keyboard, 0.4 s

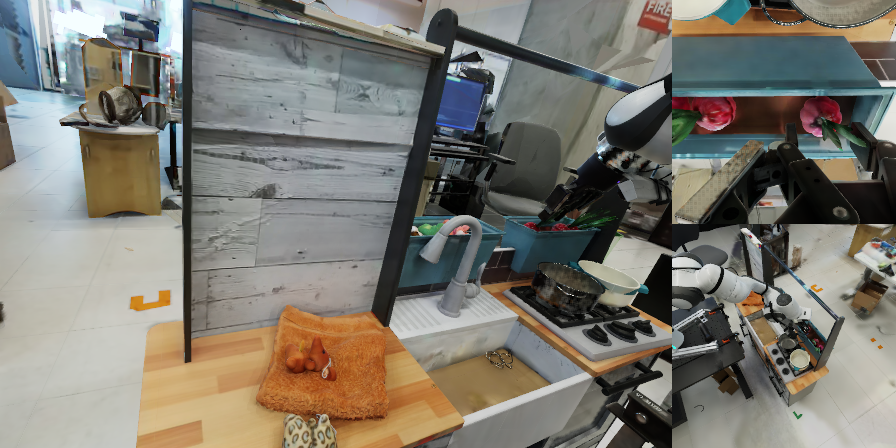R 554 189 737, -17 90 40, -91 1 -40, 48. Camera 497, 6 37 93, 99 -16 0

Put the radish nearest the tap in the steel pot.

> a12 f25 w17 k1 e4 j2 x1
